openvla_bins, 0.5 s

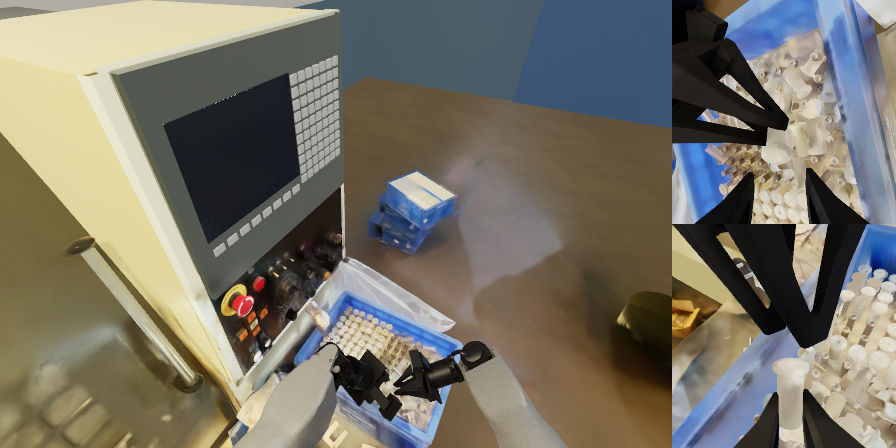R 155 412 829, -85 46 27, -6 -59 81, 14. L 112 389 808, 57 50 66, -60 79 -8, 32. Base. Camera 1049, -3 -76 -65

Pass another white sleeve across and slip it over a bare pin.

126 126 127 128 125 130 24 130 127 128 128 128 128 91 128 128 128
